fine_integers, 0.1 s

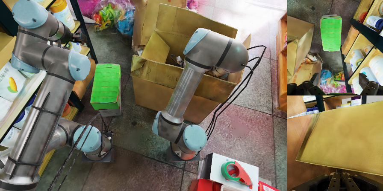R 526 -151 397, -4 89 -46, 99 -3 -14, 0. L 378 309 849, 52 0 -86, 2 100 1, 88. Camera -188 13 1421, 46 -3 -89, -1 -100 2
52620,-15110,39729,-16091,-14401,-8285,0,37839,30919,84856,269,25970,125,8760

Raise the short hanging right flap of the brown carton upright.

51413,-17863,45453,-17365,-14899,-6482,4,37839,30911,84841,270,25982,121,8755
